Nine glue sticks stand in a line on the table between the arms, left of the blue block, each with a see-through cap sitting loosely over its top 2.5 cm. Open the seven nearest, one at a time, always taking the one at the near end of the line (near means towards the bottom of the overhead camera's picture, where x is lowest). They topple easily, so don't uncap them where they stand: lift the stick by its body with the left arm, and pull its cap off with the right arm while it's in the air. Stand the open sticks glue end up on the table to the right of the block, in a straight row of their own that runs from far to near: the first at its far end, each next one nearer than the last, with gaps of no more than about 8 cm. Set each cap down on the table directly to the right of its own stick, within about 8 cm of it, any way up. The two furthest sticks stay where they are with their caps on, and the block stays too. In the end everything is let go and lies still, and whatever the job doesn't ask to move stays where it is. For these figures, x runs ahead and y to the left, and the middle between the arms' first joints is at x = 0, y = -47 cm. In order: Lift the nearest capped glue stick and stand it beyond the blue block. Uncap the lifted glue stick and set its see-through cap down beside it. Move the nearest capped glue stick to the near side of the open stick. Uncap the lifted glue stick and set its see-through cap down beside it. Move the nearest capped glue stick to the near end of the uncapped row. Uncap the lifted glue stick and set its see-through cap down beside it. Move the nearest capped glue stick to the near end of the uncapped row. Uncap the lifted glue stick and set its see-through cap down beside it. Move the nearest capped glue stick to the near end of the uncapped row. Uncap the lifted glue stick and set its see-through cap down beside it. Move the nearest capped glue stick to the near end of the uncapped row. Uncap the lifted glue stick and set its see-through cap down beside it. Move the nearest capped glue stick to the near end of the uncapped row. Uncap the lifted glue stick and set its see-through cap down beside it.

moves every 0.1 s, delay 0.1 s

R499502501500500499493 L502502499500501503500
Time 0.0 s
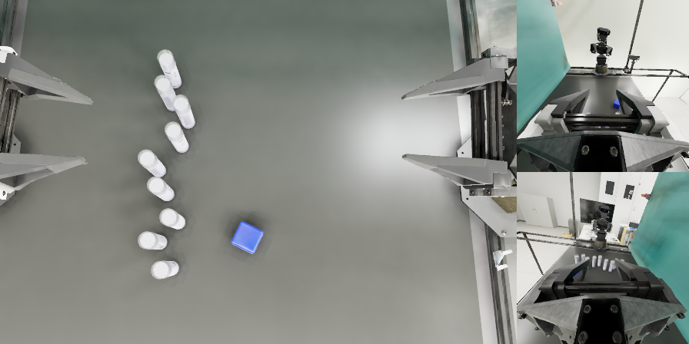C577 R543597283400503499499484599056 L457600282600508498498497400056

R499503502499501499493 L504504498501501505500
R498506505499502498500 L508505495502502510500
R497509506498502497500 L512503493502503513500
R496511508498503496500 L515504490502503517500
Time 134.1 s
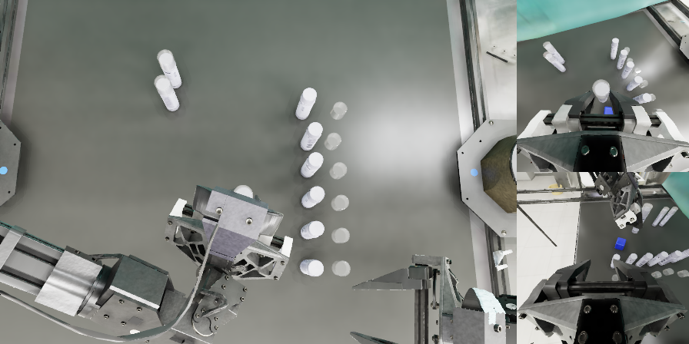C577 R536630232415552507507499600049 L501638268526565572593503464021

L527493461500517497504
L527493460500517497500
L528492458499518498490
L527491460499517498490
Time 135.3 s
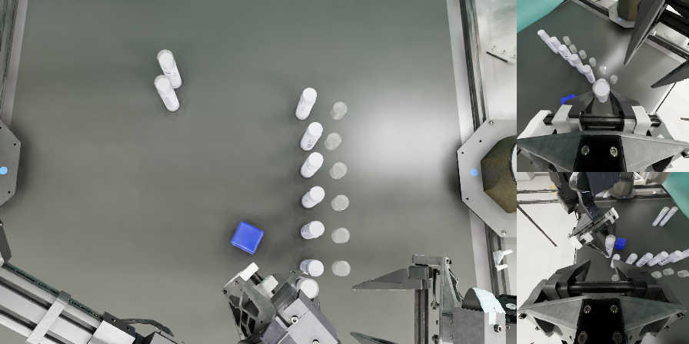C577 R536630232415552507507499600049 L522646240556565551565503424021

L508498483499506497504
L508499483499506497500
L507496484499505497490
L506494486499504497490
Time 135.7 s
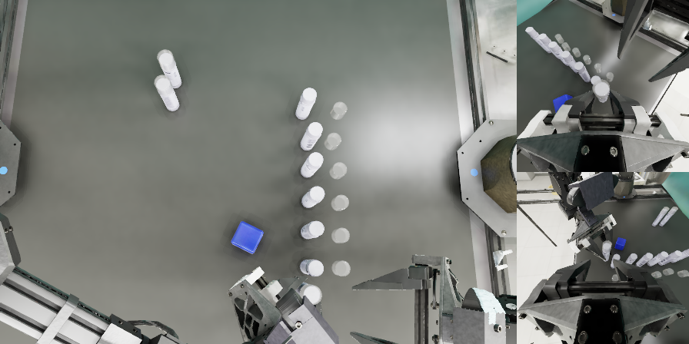C577 R536630232415552507507499600049 L523649238558566549563503422021

L505495486499504497504
L505496487499503497500
L505496487499503497490
L504494487498502497490
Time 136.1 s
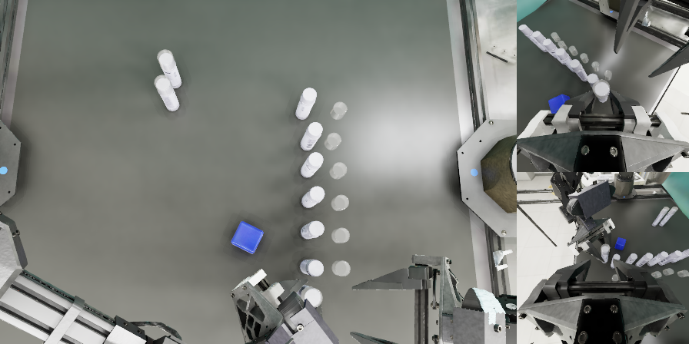C577 R536630232415552507507499600049 L524652238558566548562504421021

L505491488498502496504
L504488489498502496500
L504488489499502497490
L504488489499502497490
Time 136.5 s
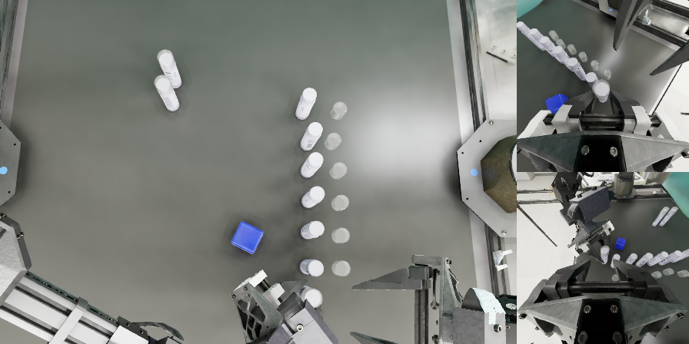C577 R536630232415552507507499600049 L524653237558565548562503421021

L503488489499502497504
L503487489498503497500
L503487489499503497490
L503488490499502497490
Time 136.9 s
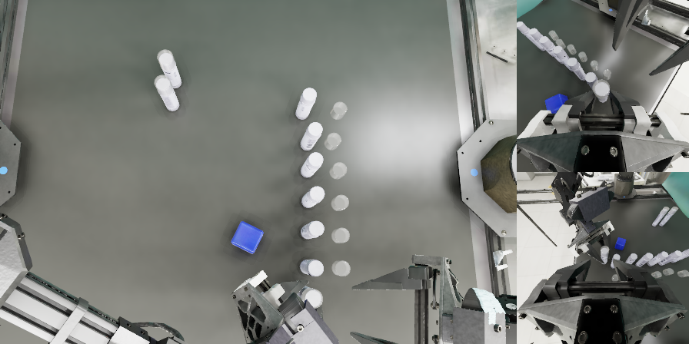C577 R536630232415552507507499600049 L524653237558565548562503421021

L502487490499502497504
L503487490499502497500
L503487490499502497490
L503487490499502497490
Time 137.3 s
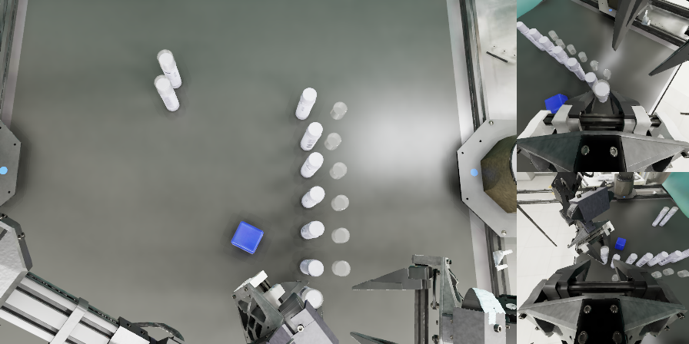C577 R536630232415552507507499600049 L524653237558565548562503421021

L503487489499503497504
R495503501 L503487489499503497500
R492506501 L502490492499502498490
R490508502 L503489493499502498490
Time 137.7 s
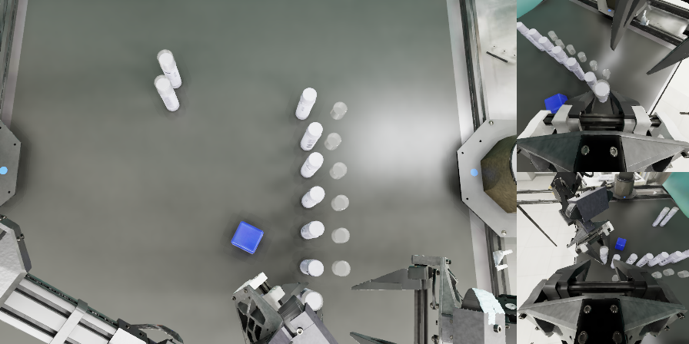C577 R535631232415552506507499600049 L524652236559565548561503421021

R492507502 L503490494499501498504
R493507501 L503490494
R493506500 L503489493499501498490
R492507501 L502490494
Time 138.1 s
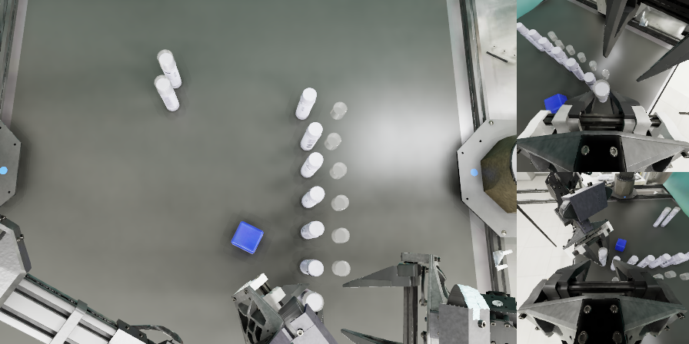C577 R532632233415552507507498600049 L524652236559565548561502421021

R491507501 L502491494499502498504
R492507500 L502492494499502498500
R495505500 L501493494499502498490
R497503500 L501493495
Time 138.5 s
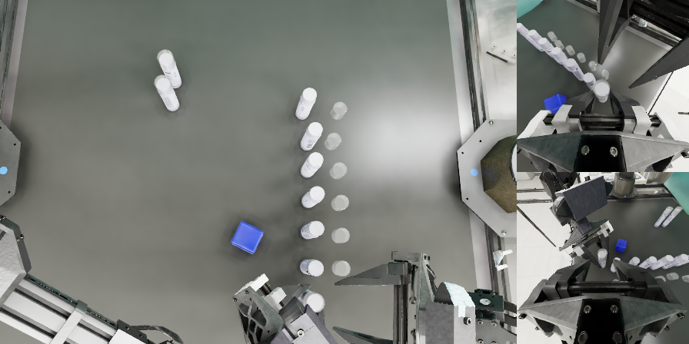C577 R530634233415552507507498600049 L525652236560565547561502421021

R498502499 L501492495499501499504
R498502500 L500493496
R498503500 L500493495499501499490
R498503500 L501492495
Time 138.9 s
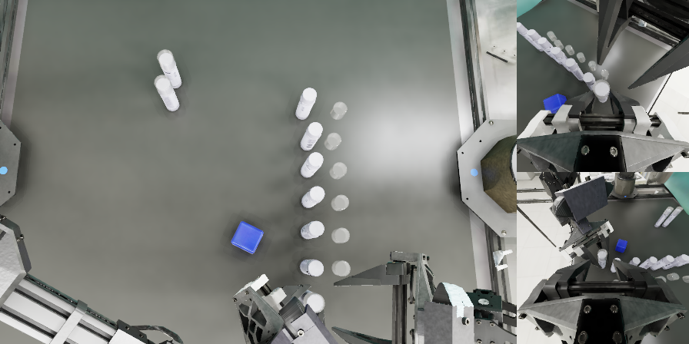C577 R530634233415552507507498600049 L525652236560565547561502421021

R498503500 L501492495500501498504
R498502500 L501492495
R498502500 L501492495499501498490
R499502500 L501492494
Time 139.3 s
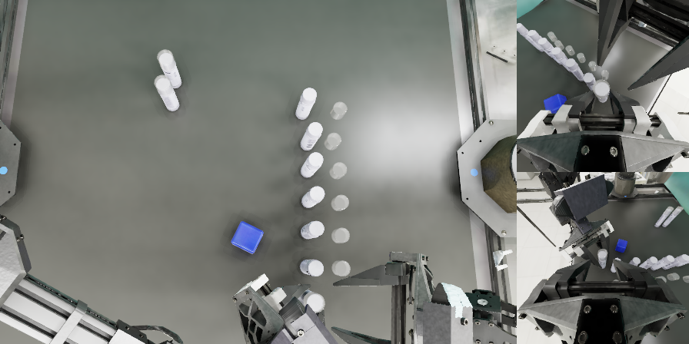C577 R530634233415552507507498600049 L525651236560565547561502421021

R499502500 L501493495499501499504
R499502500 L501493495
L501492495499501498490
L501492495
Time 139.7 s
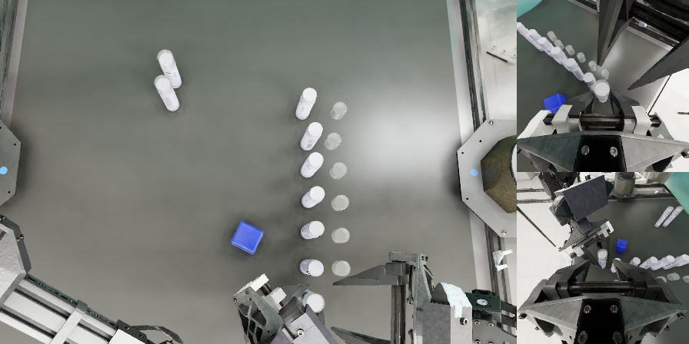C577 R530634233415552507507498600049 L525652236559565547561502421021

L501492495500502499504
L501493495
L501493495499501499490
L501492495
